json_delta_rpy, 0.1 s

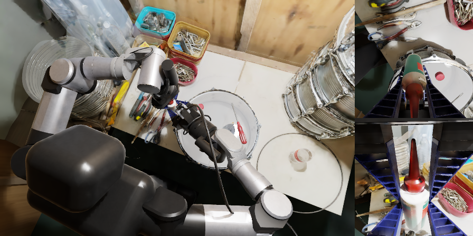R 365 -33 233, 36 91 -22, 93 -37 0, 41. L 363 -39 264, 1 1 -100, 93 -38 0, 42. Camera 155 -273 1078, 19 22 -96, 37 -92 -14

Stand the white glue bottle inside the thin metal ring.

{"right": {"position": {"x": 0.1, "y": -0.2, "z": -0.3}, "grip": 0.00}, "left": {"grip": 0.68}}
